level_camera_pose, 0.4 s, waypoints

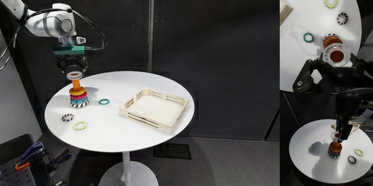R -357 340 805, -2 100 -1, -97 -2 -26, 82. Camera 520, 0 48 88, 100 0 0
R411585451498600499403498474082

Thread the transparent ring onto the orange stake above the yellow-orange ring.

R411592451500600499404500474042
